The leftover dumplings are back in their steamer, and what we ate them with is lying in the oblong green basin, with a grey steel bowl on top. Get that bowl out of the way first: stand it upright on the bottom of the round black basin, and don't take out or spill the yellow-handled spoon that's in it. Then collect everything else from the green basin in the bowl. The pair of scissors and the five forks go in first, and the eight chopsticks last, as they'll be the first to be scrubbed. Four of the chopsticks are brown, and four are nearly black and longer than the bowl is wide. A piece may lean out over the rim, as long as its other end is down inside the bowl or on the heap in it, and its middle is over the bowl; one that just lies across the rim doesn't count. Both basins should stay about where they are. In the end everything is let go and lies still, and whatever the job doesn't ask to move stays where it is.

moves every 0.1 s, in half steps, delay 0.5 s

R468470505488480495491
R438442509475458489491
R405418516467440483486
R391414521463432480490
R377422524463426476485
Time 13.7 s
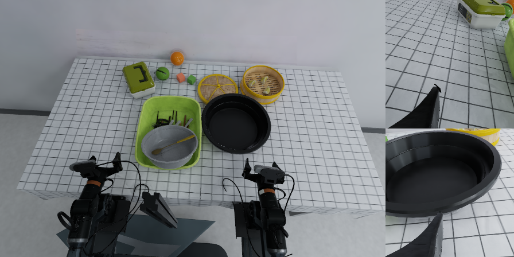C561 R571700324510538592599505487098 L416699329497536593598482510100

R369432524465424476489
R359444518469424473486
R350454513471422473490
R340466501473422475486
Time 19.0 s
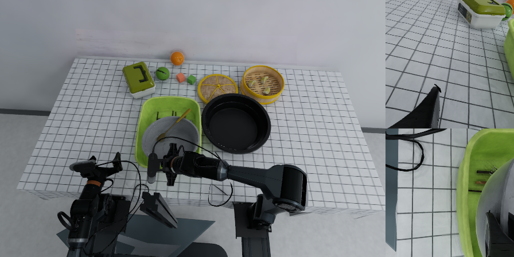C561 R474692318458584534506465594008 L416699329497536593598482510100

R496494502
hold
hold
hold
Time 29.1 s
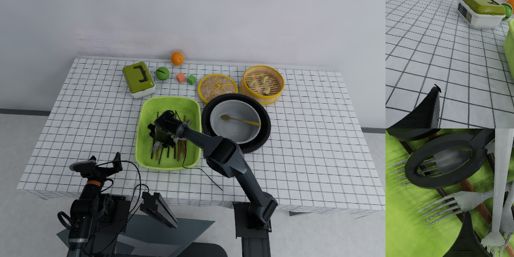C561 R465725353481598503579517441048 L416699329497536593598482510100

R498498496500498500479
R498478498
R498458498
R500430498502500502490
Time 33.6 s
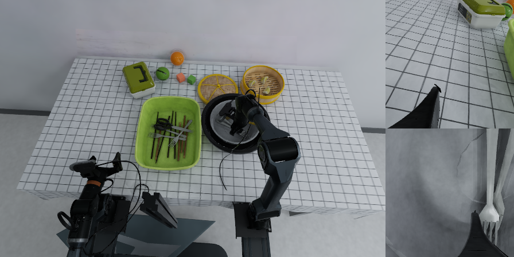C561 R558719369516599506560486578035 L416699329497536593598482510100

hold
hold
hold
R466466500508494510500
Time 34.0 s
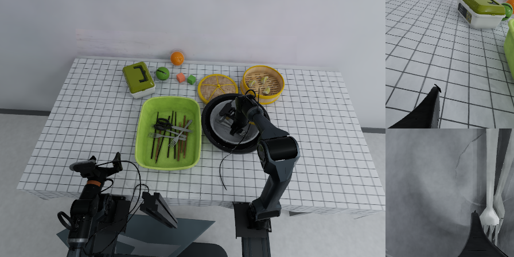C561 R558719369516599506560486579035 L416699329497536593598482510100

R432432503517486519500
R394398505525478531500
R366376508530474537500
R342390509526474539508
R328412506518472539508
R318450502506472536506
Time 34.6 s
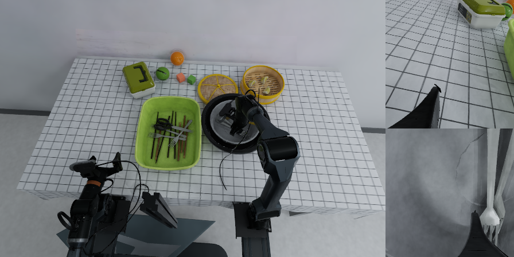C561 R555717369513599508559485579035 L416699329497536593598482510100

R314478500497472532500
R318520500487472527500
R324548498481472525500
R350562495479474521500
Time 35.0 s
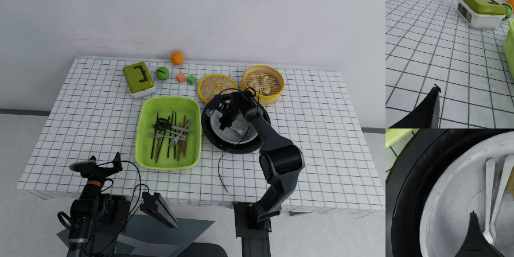C561 R532701372492597523550484585042 L416699329497536593598482510100

R372562494479476517500
R420534494487484513500
R458508494492490508500
R482490495498496504500
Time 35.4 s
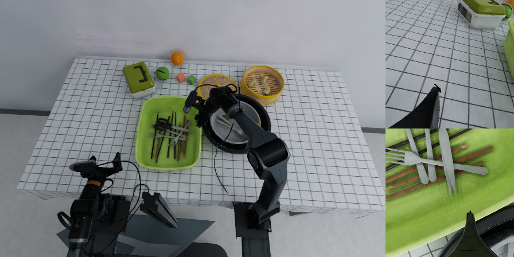C561 R503702373473595517538494592043 L416699329497536593598482510100

R488484495
R490486494
R492488494
R494490496
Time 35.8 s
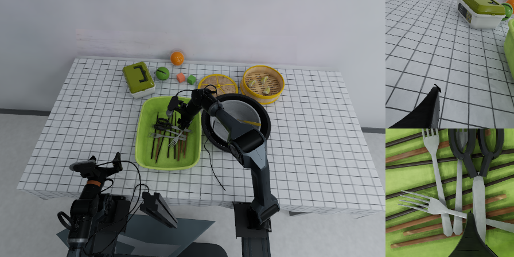C561 R487712373466594506529505595043 L416699329497536593598482510100

R494494496
R496496496
R496496498
R498498498
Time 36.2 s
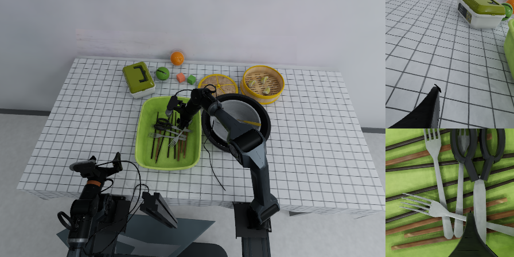C561 R487711373466594506529504596043 L416699329497536593598482510100

hold
hold
hold
R484532499498500498500
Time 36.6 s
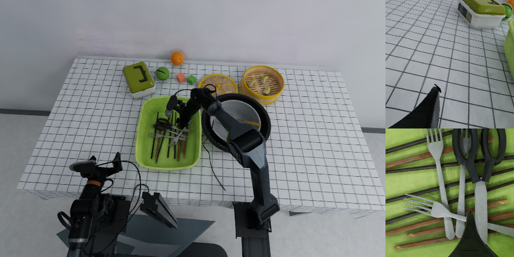C561 R487711373465594506529505596043 L416699329497536593598482510100

R466564500494500496500
R466582500494500496500
R476586505
R490556508
R496532508
R500514506
R500508506
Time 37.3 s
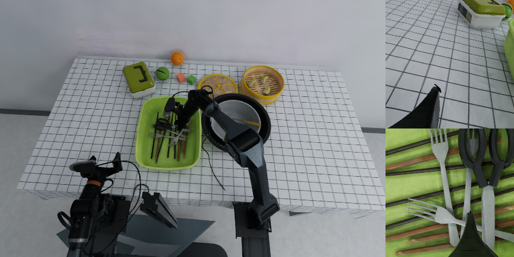C561 R482719371467594502528508596043 L416699329497536593598482510100

R502506506
R502504506
R502504504502500500460
R500504504502500500460
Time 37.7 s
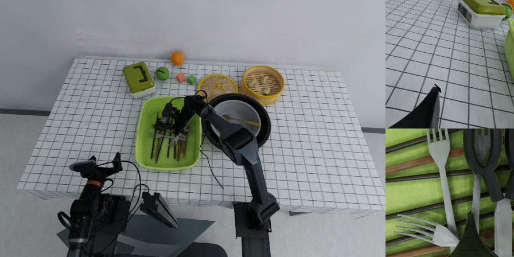C561 R481723371467594502528508596043 L416699329497536593598482510100

R502504504502500500470
R502504504502500500485
R502504506502500500485
R502504504502500500485
R500484504
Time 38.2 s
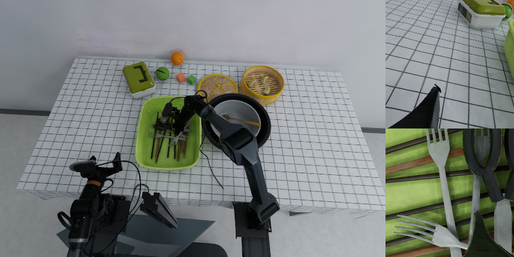C561 R481723371467594502529508595016 L416699329497536593598482510100

R500462504504500502490
R500434502506500504490
R500406504508500508490
R500418504508500506490
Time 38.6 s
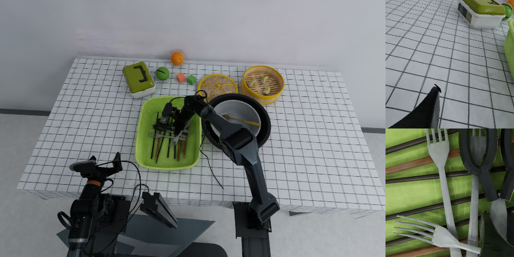C561 R481723371467594502528508596016 L416699329497536593598482510100

R502446504506500504490
R502474504
R504486504
R504486504
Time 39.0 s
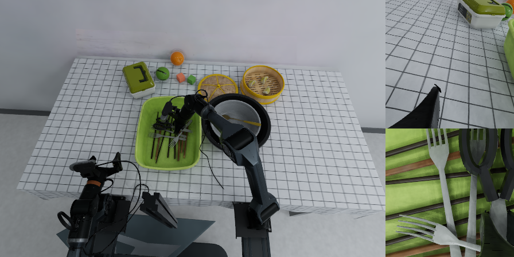C561 R481718372465594504528507596016 L416699329497536593598482510100

R504486504
R502486504
R502488504
R502492504
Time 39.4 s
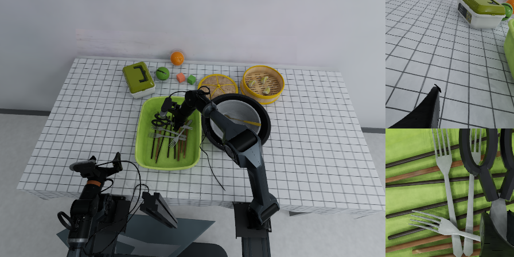C561 R481713371464593505528506596016 L416699329497536593598482510100

R500496502
hold
hold
hold
hold
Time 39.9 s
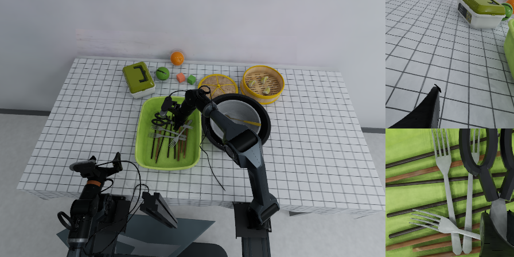C561 R481711372464593506528505596016 L416699329497536593598482510100

R522462499506506506490
R546424500513512511490
R596422502513522511490
R630438506508532510490
R654470503502538504490
R664492503498540502490
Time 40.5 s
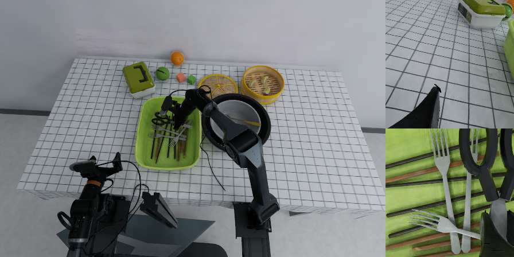C561 R482710372464593506528505596016 L416699329497536593598482510100

R664502501500540502490
R664504501504538504490
R662512501506538506490
R662516501508538506490
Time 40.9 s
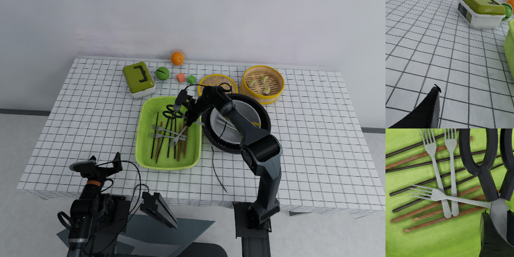C561 R502697372462591517543501590016 L416699329497536593598482510100

R630560502508530506490
R598602504506524504490
R550614504504512502490
R520608503502506502490
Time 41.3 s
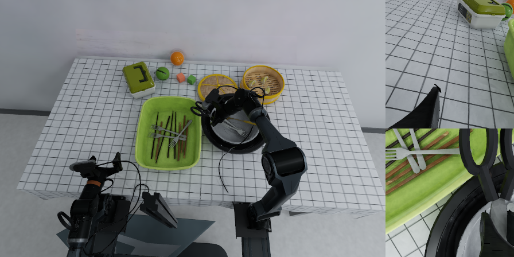C561 R531697371467591525562502578016 L416699329497536593598482510100

R504570504
R500540504
R500520502500502500515
R500516500500502500515
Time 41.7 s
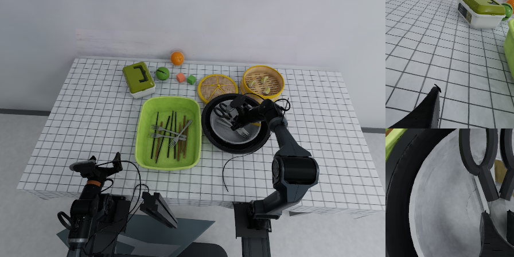C561 R550710371469589533573500568016 L416699329497536593598482510100

R500516498498502500512
R500516496
R500516496
R498512496
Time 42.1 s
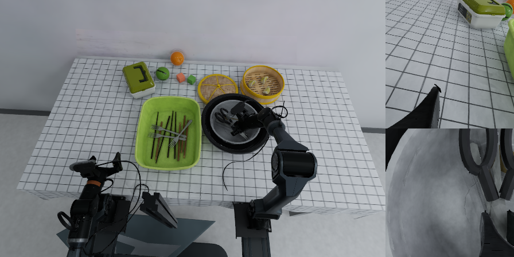C561 R550715372469589534573500568017 L416699329497536593598482510100

R498508496
R498504498
hold
hold
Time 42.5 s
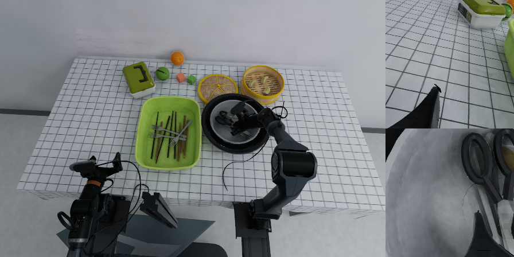C561 R550715372469588535574499567029 L416699329497536593598482510100

hold
hold
R470468499496522500500
R440438497492544500500
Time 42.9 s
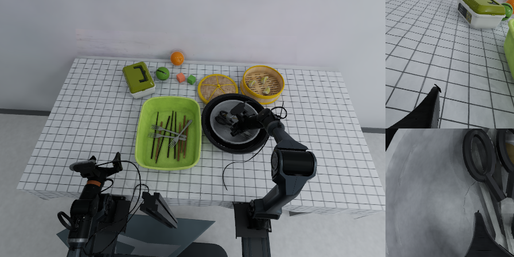C561 R550717371469589534574500567029 L416699329497536593598482510100

R416412496488562501500
R436420501494552498500
R434418503494556498500
R454438500496542498500
R426444493494554498514
R444462495496542498514
R412462492492558500507
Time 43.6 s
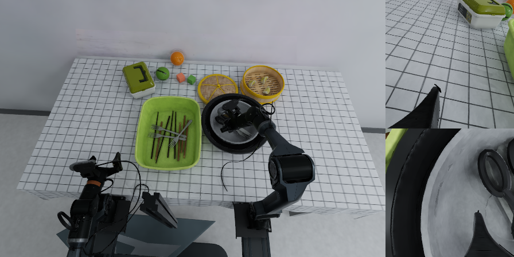C561 R537707370479591535590504543029 L416699329497536593598482510100

R385478491490570502507
R357488488490584506507
R357518488490588508500
R364542492490590508500
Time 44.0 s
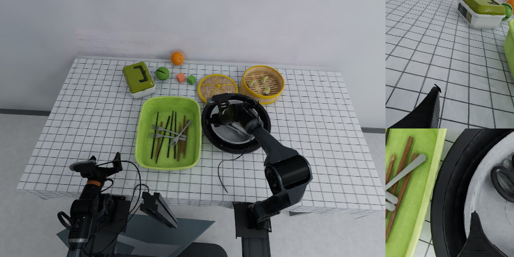C561 R527700369487593536597505522041 L416699329497536593598482510100

R398566497490576504500
R428576503490564500500
R470550505494538496500
R494518506498520496500
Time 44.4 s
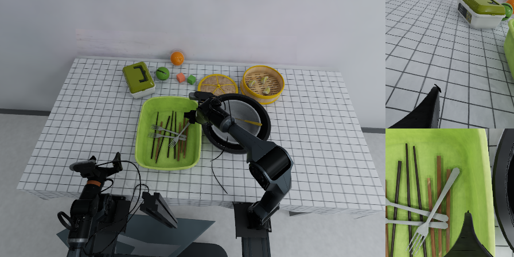C561 R504699367498595532598508482048 L416699329497536593598482510100

R508494506502508496500
R508486508504504498500
R508486508
R508486508
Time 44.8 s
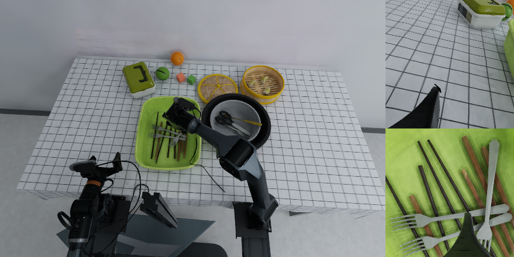C561 R487712366506597525585508448048 L416699329497536593598482510100

R508488506
R504492504
R502494502
R502496502
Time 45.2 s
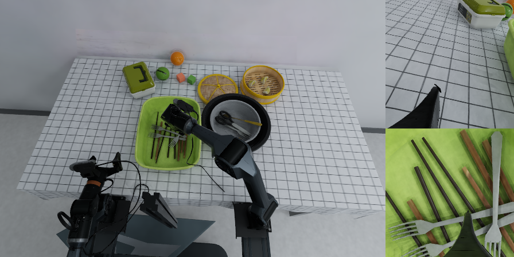C561 R487713366507597524583508445048 L416699329497536593598482510100

hold
hold
R509530512498500498500
R517564523496500494500
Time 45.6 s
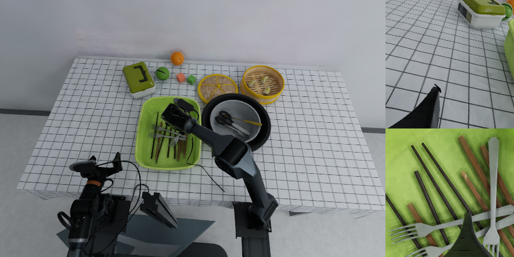C561 R488712366508596525583507445048 L416699329497536593598482510100

R517584523496500494500
R511596518496498496500
R504570508
R500540504
R498518502
R500512502
R500508502
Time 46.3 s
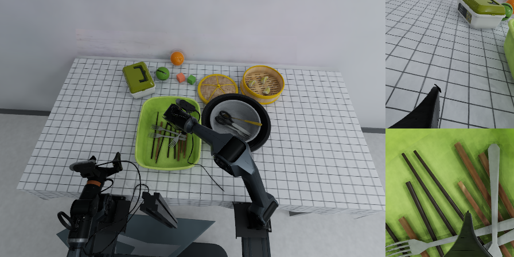C561 R491722369511597523583504444048 L416699329497536593598482510100

R502506502
R502506500498500498460
R502506500498500498460
R500506500498500498465
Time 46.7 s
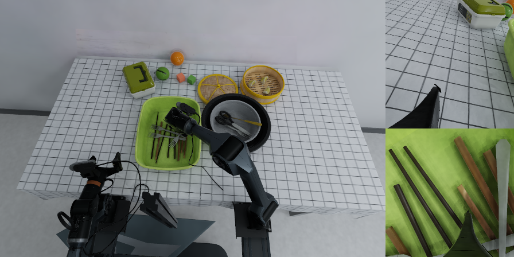C561 R491724369511597523583504445048 L416699329497536593598482510100

R500504500500500500483
R500504500500500500483
R500504500500500500483
R502482500
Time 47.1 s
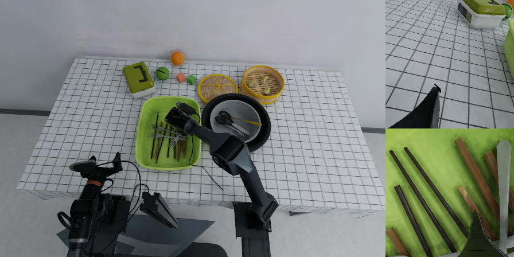C561 R491724369511597523583504445017 L416699329497536593598482510100

R502462500
R500432500504500502490
R500410498504500504490
R498424498504500506490
R496448496502498506490
R498474494
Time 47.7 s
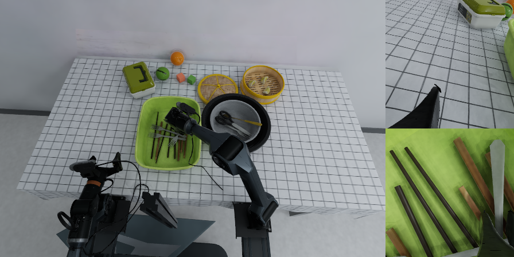C561 R491723370511597523583504445017 L416699329497536593598482510100

R498486494
R498486494
R498486496
R500488496
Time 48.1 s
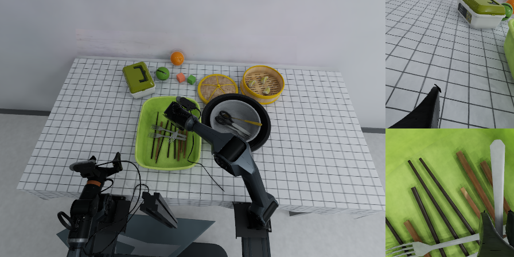C561 R491714371510596526583506445017 L416699329497536593598482510100

R500492498
R500494498
hold
hold
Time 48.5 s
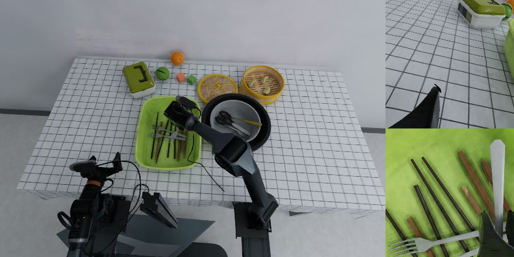C561 R490713370509596525583507445017 L416699329497536593598482510100

hold
hold
R530476499500468494490
R560452499499438488490
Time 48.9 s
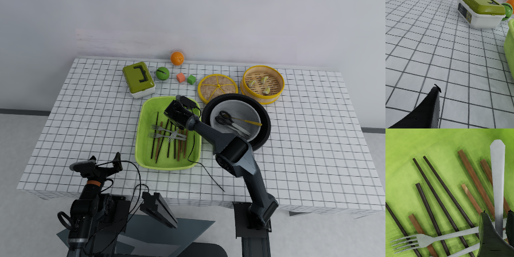C561 R490712370508596525583507445017 L416699329497536593598482510100

R586438500499412482490
R594434504501400482490
R602450503503394482490
R606464501505392484490
R612482501509392486490
R616492503511394485490
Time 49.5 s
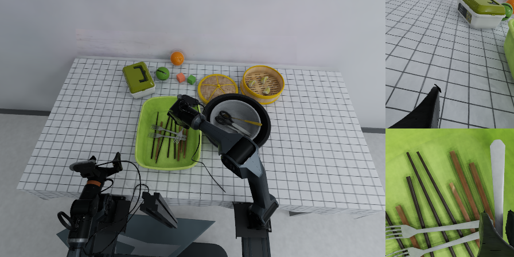C561 R499705369507597525595501468017 L416699329497536593598482510100

R616504503515394487490
R616510503518394489490
R596554504518408493490
R576592507516420495490
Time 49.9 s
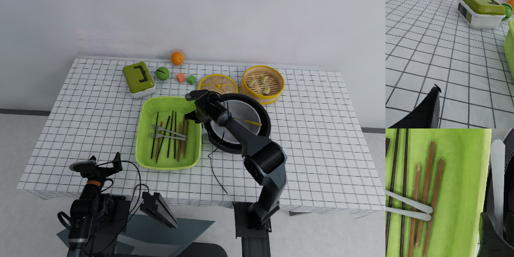C561 R521697369499596527594491534017 L416699329497536593598482510100

R544604508512448497490
R522596509510470500490
R508564510506488500490
R504536510
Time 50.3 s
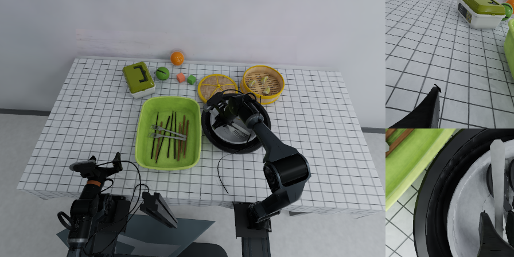C561 R538700368489595529565485575017 L416699329497536593598482510100

R502524504500502500515
R502516502498504500515
R502516502498504500512
R502514504
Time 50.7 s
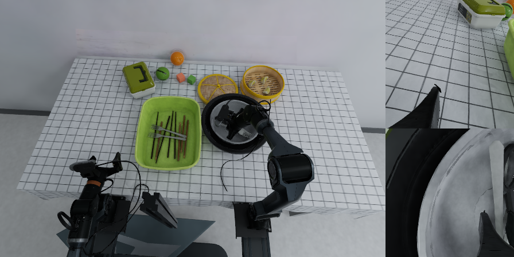C561 R543713369482593531544479587017 L416699329497536593598482510100

R502510502
R502506502
hold
hold
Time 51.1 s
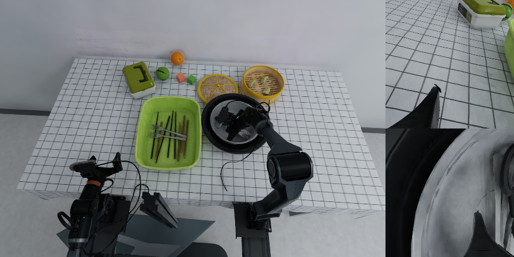C561 R544715369482593531543479588030 L416699329497536593598482510100

hold
hold
hold
R476458495498498502500
